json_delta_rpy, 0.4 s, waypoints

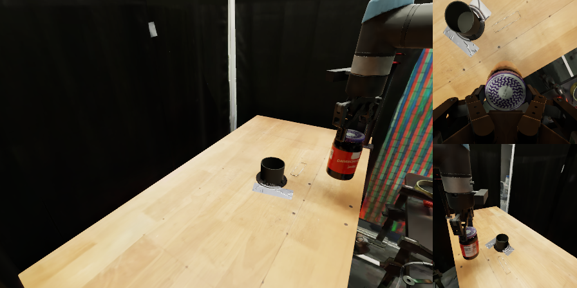R 394 45 214, -1 0 -100, -47 -88 0, 63. Camera 339 660 464, 58 -67 -47, -77 -64 -3

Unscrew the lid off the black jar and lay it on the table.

{"arm": {"position": {"x": 147.9, "y": 23.7, "z": 4.6}, "rotation": {"roll": 5.2, "pitch": -3.0, "yaw": -0.2}, "grip": 0.27}}
